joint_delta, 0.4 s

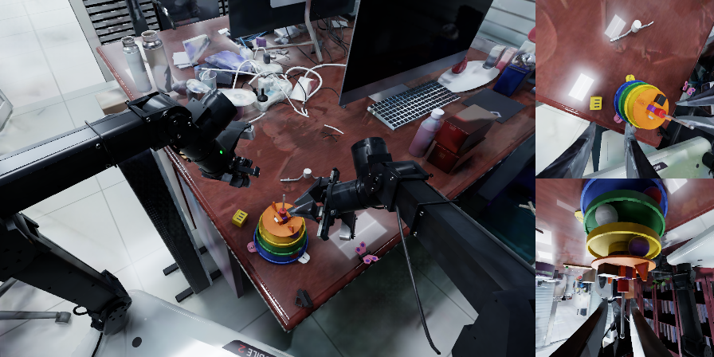R joints 28 103 85 -45 -45 126, 312 5 153, -6 77 -63, -100 -7 1, 26. L joints -24 82 81 -59 5 -18, 314 143 177, 36 -28 -89, -15 -96 24, 35. Camera -43 -61 654, 61 24 -75, 36 -93 0

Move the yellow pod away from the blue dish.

R500500500495499497501 L624593515422648201512
